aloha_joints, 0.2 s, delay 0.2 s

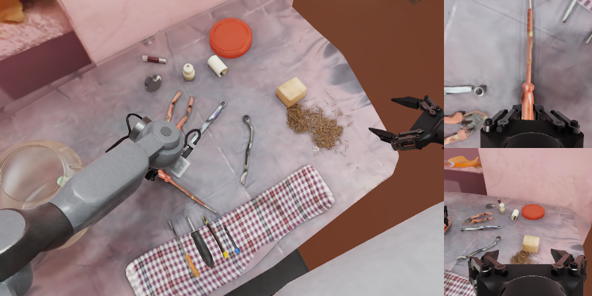R joints 84 -73 -86 116 5 -29 -80, 301 -448 257, 75 33 -56, 40 -92 -1, 89. L joints -7 -74 78 -74 25 7 63, 480 41 21, 13 7 -99, -47 88 0, 21. Camera 124 30 1110, 29 -15 -95, -45 -89 0
[-0.114, -1.284, 1.359, -1.293, 0.443, 0.124, 1.106, 0.23, 1.469, -1.272, -1.494, 2.018, 0.084, -0.510, -1.393, 1.00]

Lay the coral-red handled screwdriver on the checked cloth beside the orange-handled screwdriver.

[-0.198, -1.240, 1.324, -1.411, 0.407, 0.145, 1.190, 0.00, 1.469, -1.272, -1.494, 2.018, 0.084, -0.510, -1.393, 1.00]
